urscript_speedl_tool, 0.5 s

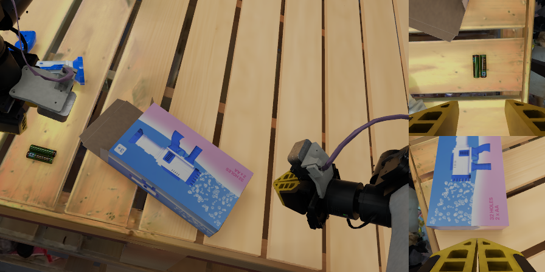R 282 538 203, -60 71 36, 53 1 85, 0. L -149 540 288, 21 98 -5, -17 -1 -98, 39. Camera 709, 23 86 45, 97 -26 0

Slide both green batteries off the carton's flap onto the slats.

halt
